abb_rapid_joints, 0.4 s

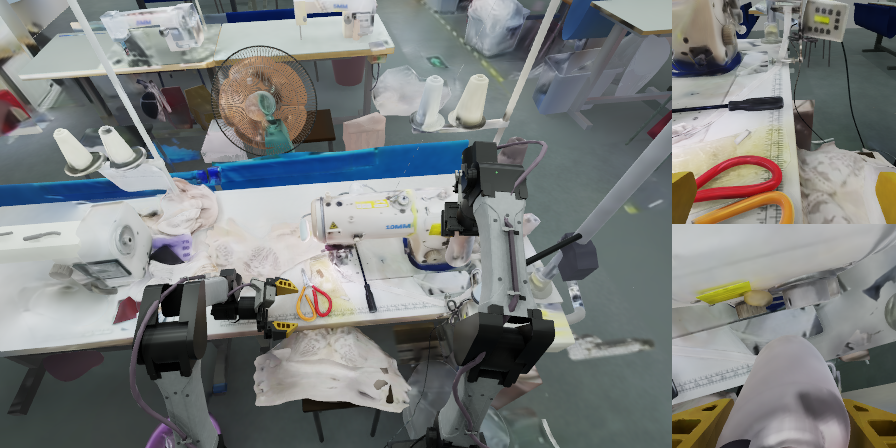R joints -13 109 125 -86 7 -1, 393 -337 277, 30 -20 -93, -23 -96 13, 50. L joints 0 124 68 -46 83 102, 339 69 83, -1 -99 -13, -100 2 0, 90. Camera -52 -22 871, 64 -4 -77, -8 -100 -2
T_ROB_R: MoveAbsJ [-12.5,109.1,125.2,-86.4,7.5,-1.2], vmax, fine, tool0;
T_ROB_R: g_MoveTo 50.5;
T_ROB_L: MoveAbsJ [0.1,124.1,68.2,-45.7,83.0,101.7], vmax, fine, tool0;
T_ROB_L: g_MoveTo 89.7;

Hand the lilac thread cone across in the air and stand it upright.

T_ROB_R: MoveAbsJ [0.0,101.9,109.4,-80.9,-0.1,-21.5], vmax, fine, tool0;
T_ROB_R: g_MoveTo 34.9;
T_ROB_L: g_MoveTo 89.6;
